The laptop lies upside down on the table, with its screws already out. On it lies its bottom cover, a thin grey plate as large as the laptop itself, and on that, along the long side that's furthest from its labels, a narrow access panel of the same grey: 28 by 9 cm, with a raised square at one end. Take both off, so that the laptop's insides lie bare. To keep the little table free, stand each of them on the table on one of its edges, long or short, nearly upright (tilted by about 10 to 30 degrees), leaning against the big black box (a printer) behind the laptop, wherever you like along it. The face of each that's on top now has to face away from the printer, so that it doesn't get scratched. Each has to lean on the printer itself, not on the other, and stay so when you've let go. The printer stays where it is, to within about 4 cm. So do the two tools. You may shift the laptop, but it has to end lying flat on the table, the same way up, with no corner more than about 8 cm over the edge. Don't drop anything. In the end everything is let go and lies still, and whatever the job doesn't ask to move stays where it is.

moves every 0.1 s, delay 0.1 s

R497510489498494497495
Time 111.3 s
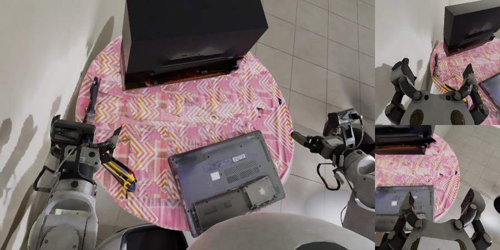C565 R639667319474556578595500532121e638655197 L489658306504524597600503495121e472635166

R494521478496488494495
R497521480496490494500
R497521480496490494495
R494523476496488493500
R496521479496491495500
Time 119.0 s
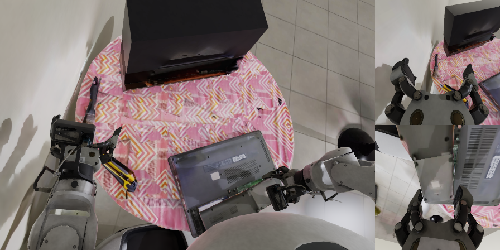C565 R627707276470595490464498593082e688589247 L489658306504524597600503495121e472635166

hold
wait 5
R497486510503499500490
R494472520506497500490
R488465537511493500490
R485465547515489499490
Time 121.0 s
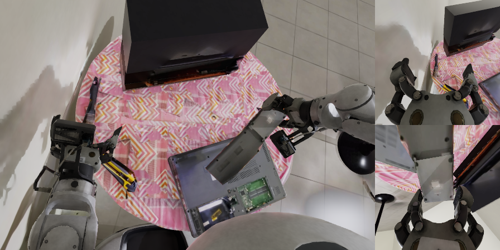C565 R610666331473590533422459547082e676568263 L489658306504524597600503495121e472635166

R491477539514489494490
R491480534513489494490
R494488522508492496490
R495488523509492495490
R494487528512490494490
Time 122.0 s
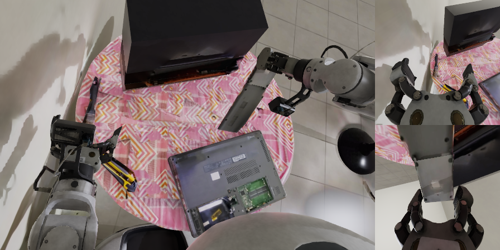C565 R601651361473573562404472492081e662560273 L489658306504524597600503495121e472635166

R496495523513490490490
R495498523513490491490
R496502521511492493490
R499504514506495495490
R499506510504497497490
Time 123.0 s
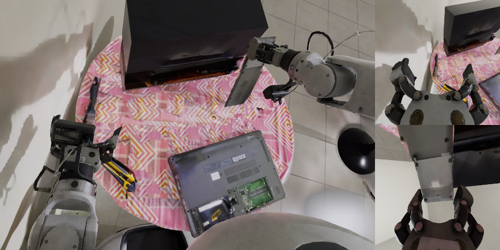C565 R598654373471563572405489472081e655563281 L489658306504524597600503495121e472635166

R499503506
R499504506502499499490
R500502505
R501500503
R501499503
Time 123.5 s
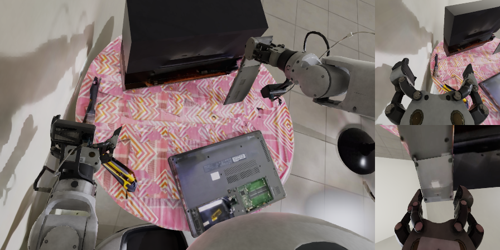C565 R597655374471562573405490471081e653564282 L489658306504524597600503495121e472635166

R501499502
R501499502
R501499502
R501499502
R501498502
R501498502
R501499502
R501499502
R501499501
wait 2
R500501503
R499502504
R499503505
R499502504
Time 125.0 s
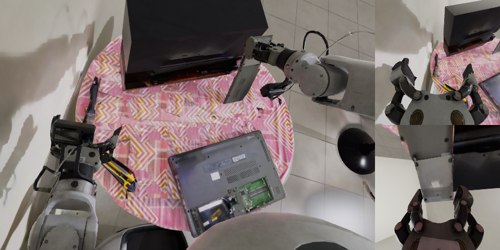C565 R597656375471562573405490470081e653565283 L489658306504524597600503495121e472635166

R499502504
R499503505
R499504505
R499505504
R499505503
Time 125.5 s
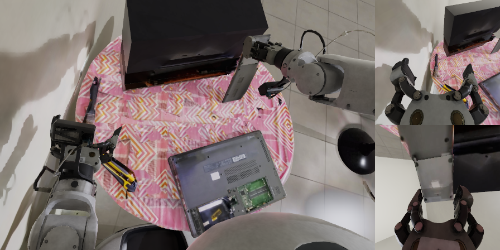C565 R596658377471562573405491471081e651566284 L489658306504524597600503495121e472635166

R500505501
R500500500
R500500500
hold
hold
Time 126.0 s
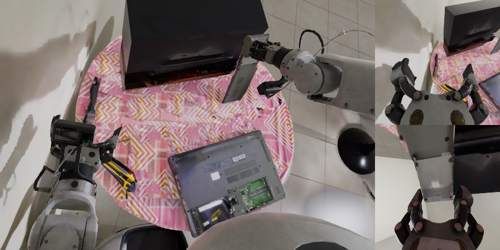C565 R596658378471562573405490470081e651566284 L489658306504524597600503495121e472635166

hold
hold
R500500500501500500522
R500500500501500500522
R500501500500500500519
R501502499
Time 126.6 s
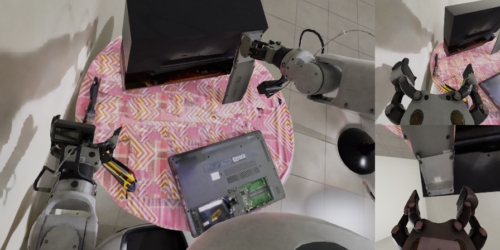C565 R596658378471561574405490470102e652566284 L489658306504524597600503495121e472635166

hold
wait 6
R504496486
R508491472
R508490473500501500500
R506492480497506502500
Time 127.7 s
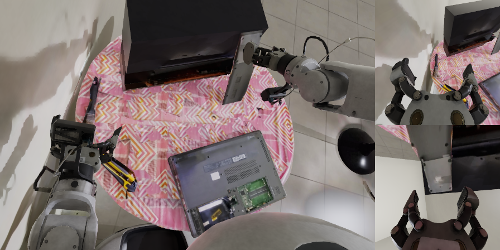C565 R599656370472562573405491471102e655564281 L489658306504524597600503495121e472635166

R505495481493511503500
R501497484491513503495
R499498488491514503495
R498499490490515504494
R498500489490515504500
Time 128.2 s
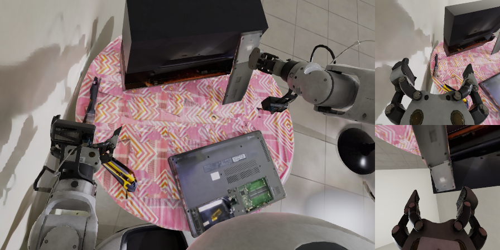C565 R602656362486573567401483498097e657562278 L489658306504524597600503495121e472635166

R498501489490515503495
R499501490490515503500
R499500491490515504494
R499500492491516504500
R499500492491516503494e485492505
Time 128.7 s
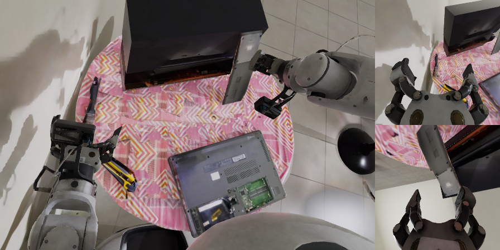C565 R603658355500586552408480534088e654561280 L489658306504524597600503495121e472635166

R499501491490515503500e481488505
R501498493491515502495
R502499493491515502500
R500500492490515503495e480488503
R501501491490516503500e476485503
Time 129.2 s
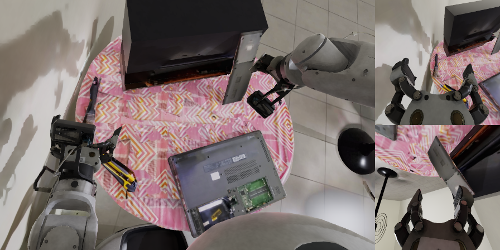C565 R603660349507594532423484562081e647558282 L489658306504524597600503495121e472635166

R503499492492516501495
R503501490491515501500
R501503488491515503495
R501504487493516503500e481489500
R502506484493517502500e479487499
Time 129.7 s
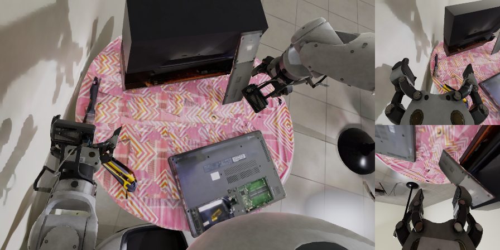C565 R603662341508599513447493584074e640555283 L489658306504524597600503495121e472635166

R503505484494516501500
R502507482495516501500
R501509479495517502500
R501511475495517502494
R501511474495517501494
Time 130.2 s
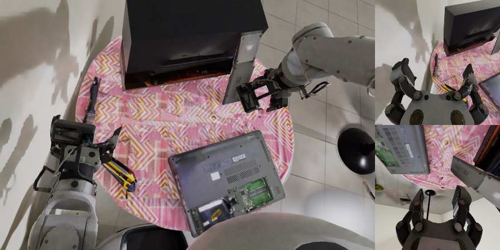C565 R604666332506600502473499596072e635552282 L489658306504524597600503495121e472635166

R500512472496517501495
R500513471497517501500
R500515467497518501500
R500516466498518501500
R500517465498517501500
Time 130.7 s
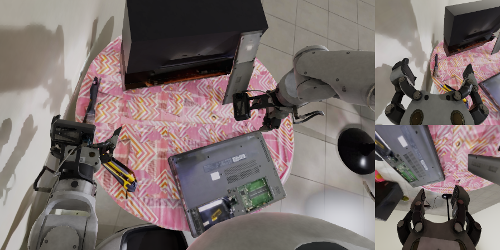C565 R603673317503600496506504600068e636551282 L489658306504524597600503495121e472635166

R500517465499516501500
R500511475499511500500
R499511474499510500500e510505501
R498514472500514500500e512508502
R497514470498511501500
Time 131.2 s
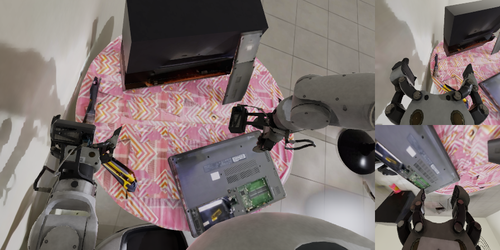C565 R603681302501600496533504594068e639552282 L489658306504524597600503495121e472635166

R497514471499511501500
R498516469501514500500
R498514470499511500500
R498514469499512500500
R498516469501515500500
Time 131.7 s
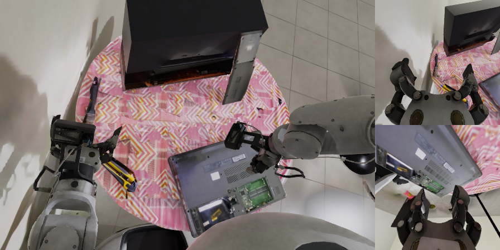C565 R602688290500600498555501583068e643558284 L489658306504524597600503495121e472635166

R498514469499511500500
R497514469499511500500e513522506
R496516468500514501500e516529506
R496514468498512501500
R497514469499512501500
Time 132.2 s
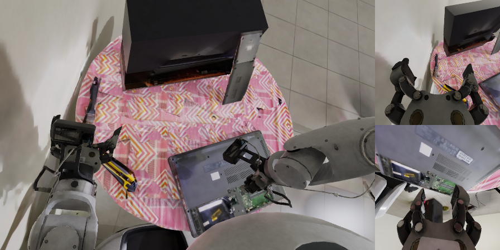C565 R602695277500600499571501570068e647568286 L489658306504524597600503495121e472635166

R496516470501514501500
R497515469498512500500
R497515477498511501500
R497515485500512501500
R499514485499512500500
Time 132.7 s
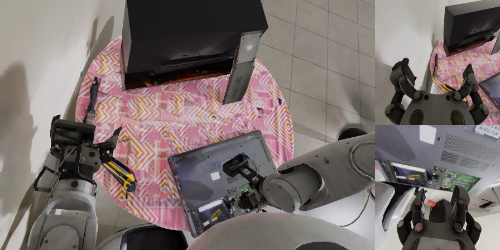C565 R601703266500600501586500551068e651581288 L489658306504524597600503495121e472635166

R498510489499508500500e492509505
R499509495500506500500e487502507
R501509501501505500500
R500508500500506500500
R500507499500505500500e490501505
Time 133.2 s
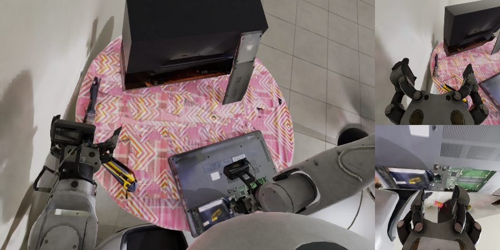C565 R601707264499600501592500540068e650587289 L489658306504524597600503495121e472635166

R499506500500504500500e485497507
R501506501501503499500
R500506501501504500500
R499505499500504500500e487498506
R499503500e485494506
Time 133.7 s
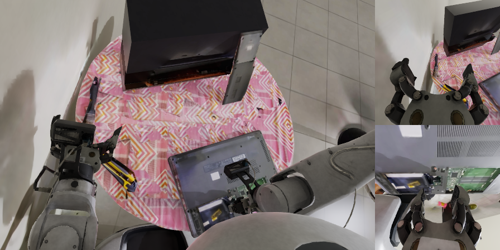C565 R601710263499600501594500533068e648588291 L489658306504524597600503495121e472635166

R500501502
hold
hold
hold
R500502500
R501504499
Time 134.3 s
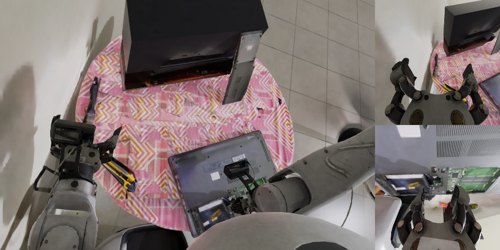C565 R601710264500600502594499534068e644587292 L489658306504524597600503495121e472635166

R502505497500499500500e484496506
R501506497e480495507
R502506500
R500506501
R500506499
